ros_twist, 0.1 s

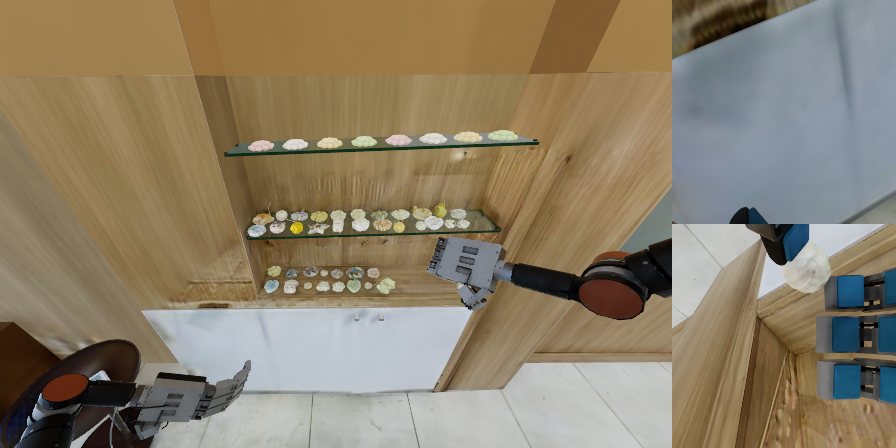R 567 -339 210, 31 -62 -72, -94 -31 -14, 17, tips -98 -66 136, -93 -103 130, -61 -108 118, -37 -125 116. L 462 429 -75, 89 27 -37, 28 -96 -4, 145, tips -105 36 147, -157 205 127, -127 222 126, -95 235 127. Base. Camera 122 1 691, 85 1 -53, 1 -100 -1

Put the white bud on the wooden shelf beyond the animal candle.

right_twist: {linear: {x: 0.056, y: 0.073, z: -0.179}, angular: {x: -0.05, y: 0.10, z: -0.21}}
right_gripper: {position: 0.016}
right_thumb: {thumb_x: 0.000, thumb_y: 0.000, thumb_z: 0.000}
right_index: {index_x: 0.000, index_y: 0.000, index_z: 0.000}
right_middle: {middle_x: 0.000, middle_y: 0.000, middle_z: 0.000}
right_ring: {ring_x: 0.000, ring_y: 0.000, ring_z: 0.000}
left_twist: {linear: {x: 0.000, y: 0.000, z: 0.000}, angular: {x: 0.00, y: 0.00, z: 0.00}}
left_gripper: {position: 0.144}
left_thumb: {thumb_x: 0.000, thumb_y: 0.000, thumb_z: 0.000}
left_index: {index_x: 0.000, index_y: 0.000, index_z: 0.000}
left_middle: {middle_x: 0.000, middle_y: 0.000, middle_z: 0.000}
left_ring: {ring_x: 0.000, ring_y: 0.000, ring_z: 0.000}
cmd_vel: {linear: {x: 0.000, y: 0.000}, angular: {z: 0.00}}
